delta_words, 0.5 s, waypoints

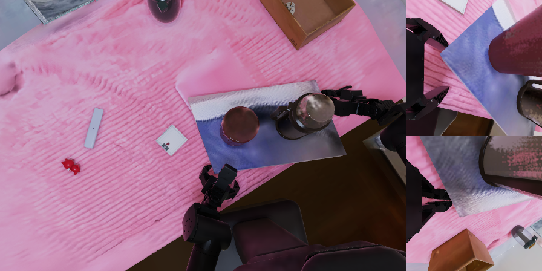R 444 1152 293, -47 79 39, 4 -43 90, 0. L 74 1182 4, 24 86 45, 86 3 -52, 94. Camera 1183, 0 99 12, 100 0 0

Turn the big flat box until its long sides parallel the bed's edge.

R left 34 up 2 away 12 ccw 5 tipleft 2 L right 31 up 9 near 7 tipaway 1 ccw 2 tipright 2
